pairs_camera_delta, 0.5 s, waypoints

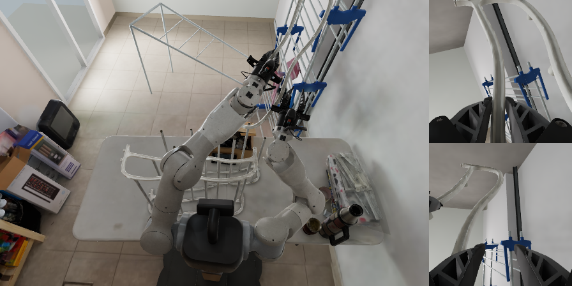R 316 -196 892, 32 -94 9, 94 31 -17, 36. L 229 -339 882, 53 -78 34, 81 58 6, 14. Camera 1379, 1 -56 -83

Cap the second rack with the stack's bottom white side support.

R: position x=+46 y=+35 z=-11 rotation rx=+6.7 ry=+27.8 rz=+7.6 grip=+1 | L: position x=+0 y=+0 z=+0 grip=-14
